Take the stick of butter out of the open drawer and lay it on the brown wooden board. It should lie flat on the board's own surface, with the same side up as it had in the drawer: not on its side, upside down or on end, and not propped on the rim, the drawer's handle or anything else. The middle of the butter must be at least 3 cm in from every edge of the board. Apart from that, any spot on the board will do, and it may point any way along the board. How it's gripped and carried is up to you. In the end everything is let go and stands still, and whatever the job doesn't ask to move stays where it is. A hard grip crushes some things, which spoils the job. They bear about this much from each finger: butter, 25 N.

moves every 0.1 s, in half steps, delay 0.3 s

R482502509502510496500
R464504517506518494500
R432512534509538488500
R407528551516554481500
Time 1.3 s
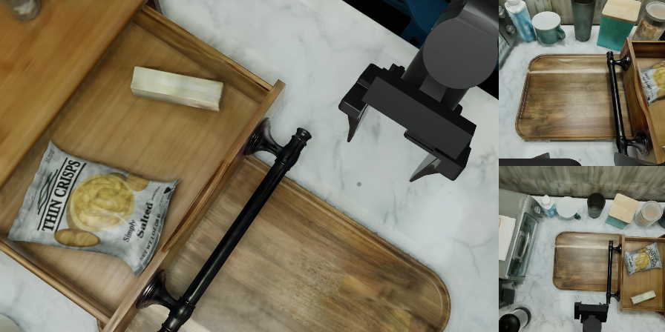C578 R533687289458567439417500556074

R382552571523570472494
R372566581527580467494
R370580590528588465494
R375588591530590464500
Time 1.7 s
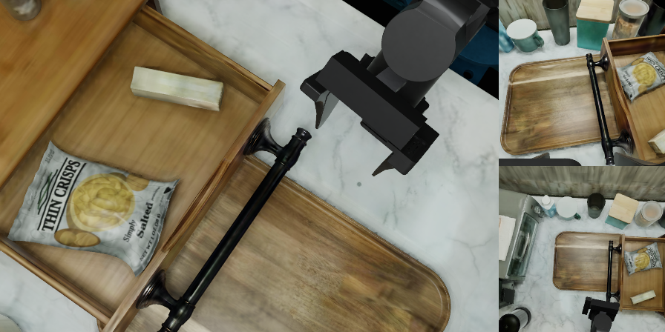C578 R519686293449570450432502573071

R384596590527592463494
R387600588527592463500
R403596584526586466500
R418592577525580468500
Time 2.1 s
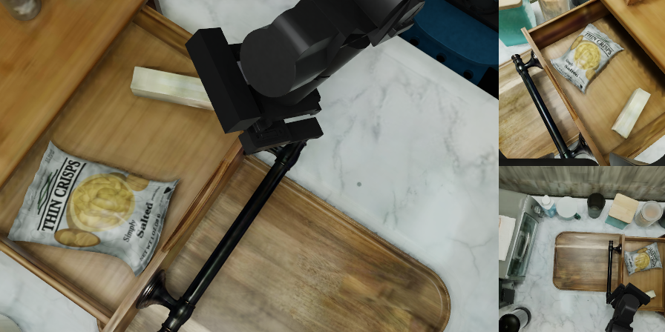C578 R494697304446583483470501595063

R444576566522560475500
R462564558518544480500
R482548548513528483500
R490536538511516487500
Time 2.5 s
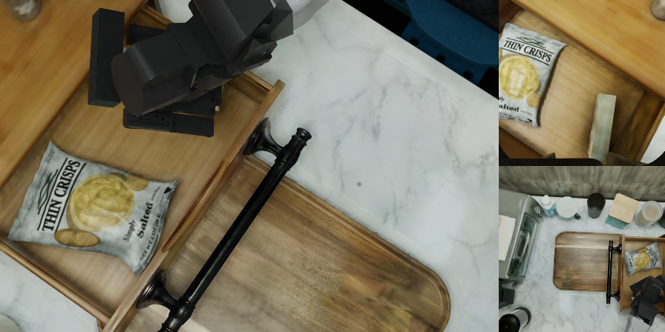C578 R477709313455589508506494600061

R500526528508508490500
R507522519508504490500
R508522514507504491500
R508522514507504491500
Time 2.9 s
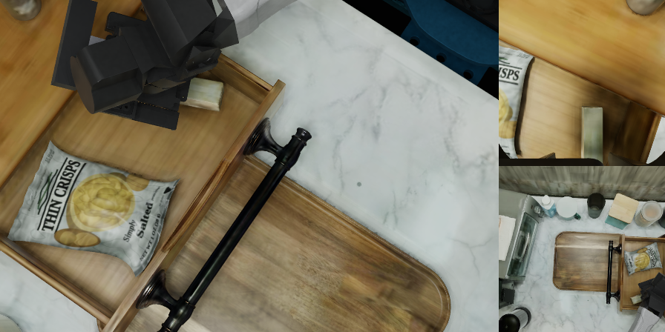C578 R471714318461590517519490598061

R507522512507504491500
R508522514507504491500
R507520512508502493500
R506512510504502495500
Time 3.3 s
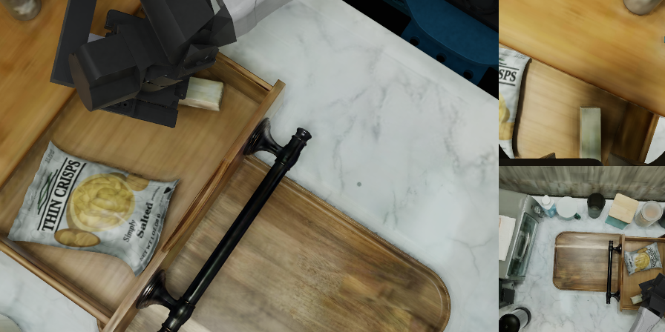C578 R471714319461591517520490598061

R502506508
R502504503
R501504502
hold
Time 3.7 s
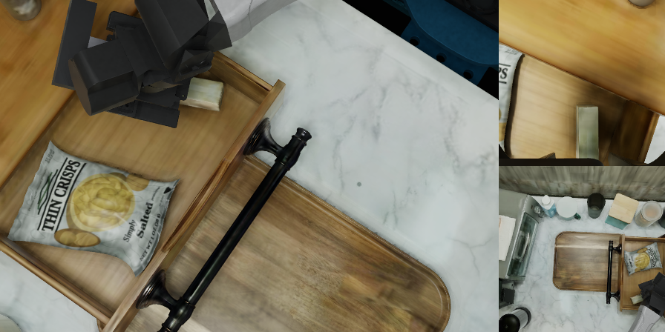C578 R472716320464591520520487597061

R502504499
hold
hold
hold
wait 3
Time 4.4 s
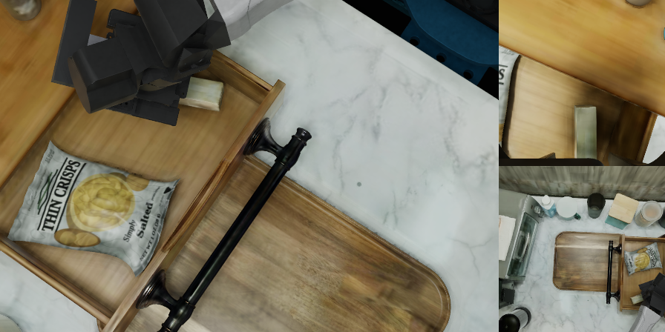C578 R472716320464591520521487597061

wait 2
R498512504509500495495
R495526510517500490495
R494540513524500486491
R497544518526500485500
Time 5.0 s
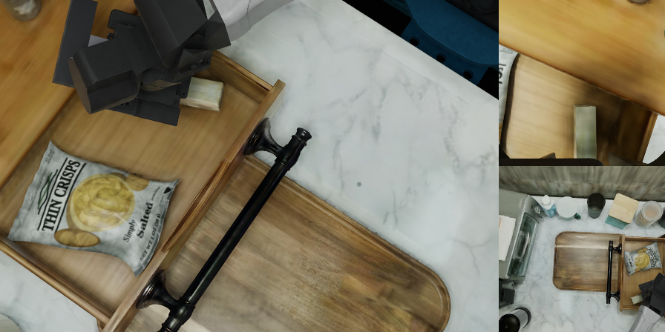C578 R472717320465591521521486597059

R502534520520500490491
R503524517511500496500
R501514509505498501495
R499514505
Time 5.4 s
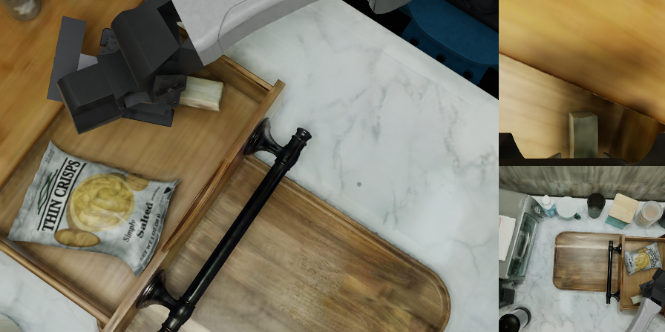C578 R471726322472591530520475595048

R493504500500498507500
R486492497497498511500
R485484495497498511500
R485482495496498509500
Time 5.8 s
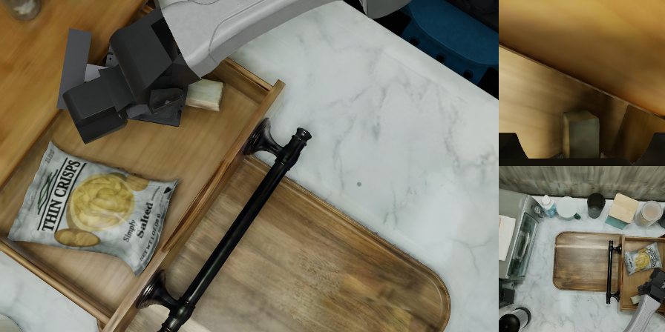C578 R473732325477591534519469593044

R485482495498498508500
R485482495498498508500
R487482494498498508500
R487482494498498508500
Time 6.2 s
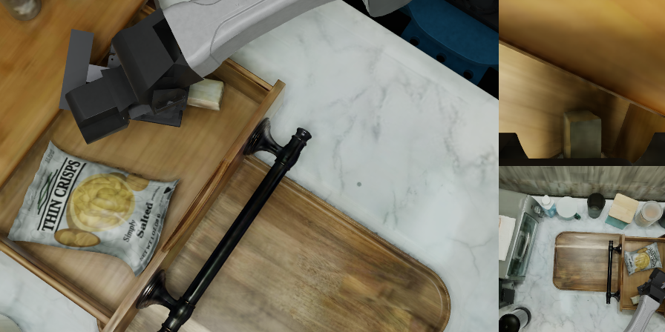C578 R473732325477591534519470593044

R485484495498498508500
R489484497498498508500
R496484498
R500484500
R504488502
R505494501
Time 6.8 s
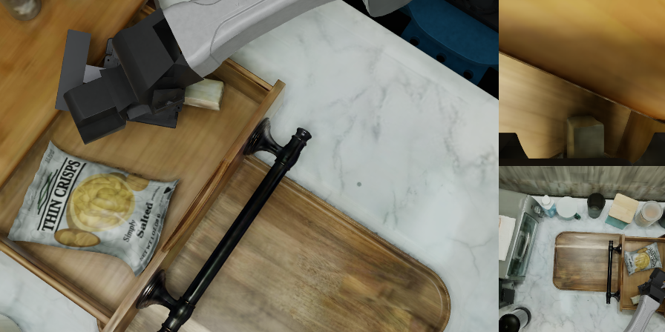C578 R471732324473590533520471594044

R505500501
R507504503
R507504503
R507504503
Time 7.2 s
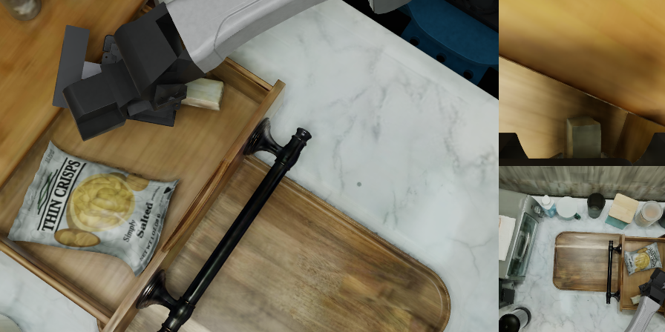C578 R470730324471590533520472594044

R507504503
R507504503
R505502501
R503502501
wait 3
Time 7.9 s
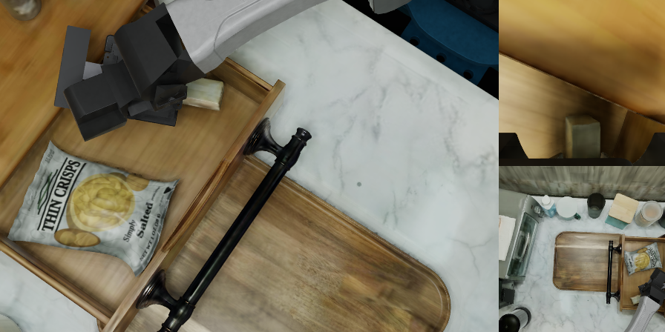C578 R471730324472590533519471594044

R499500498500500500495
R500500500500500500495
R500500500500500500491
R499500498500500500491
R499500498500500500495
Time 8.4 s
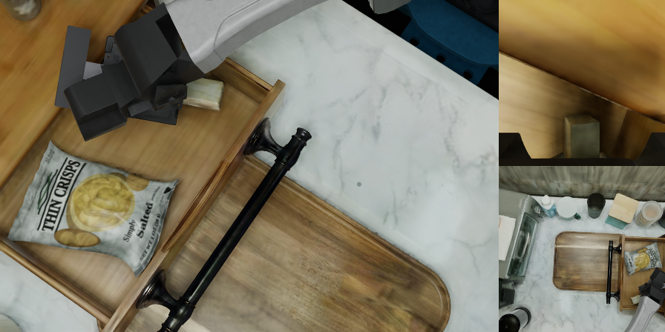C578 R471730324472590533519471594037

R499500498500500500491
R499500498500500500491
R498500497500500500495
R495486491498500501491
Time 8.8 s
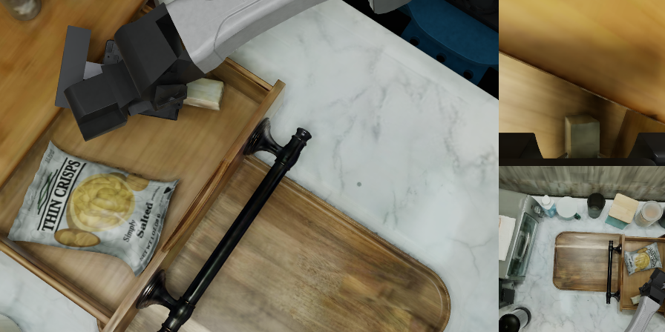C578 R471730324473590533519471594030

R493472485498500504495
R491444477495500510491
R496430470494500513495
R503398466492500521495
